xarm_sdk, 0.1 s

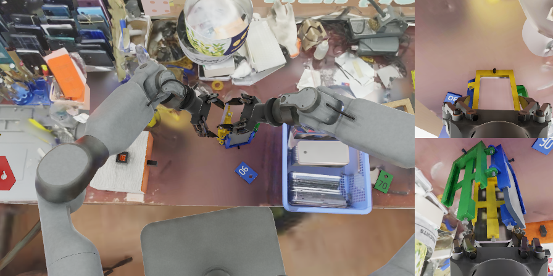R 504 -96 152, 31 62 -72, -89 45 0, 67. L 503 -91 70, -27 -56 -78, 90 -44 0, 89. Camera 177 11 1228, 24 -4 -97, -18 -98 0
right.set_servo_cartesian([503.6, -96.5, 151.7, -179.9, 44.2, -116.7])
right.set_gripper_position(637)
left.set_servo_cartesian([503.3, -90.8, 69.7, 179.7, 38.6, 63.7])
left.set_gripper_position(849)

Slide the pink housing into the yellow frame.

right.set_servo_cartesian([503.4, -97.3, 149.9, -180.0, 44.0, -116.7])
right.set_gripper_position(560)
left.set_servo_cartesian([503.7, -91.0, 70.4, 179.7, 38.6, 63.7])
left.set_gripper_position(850)
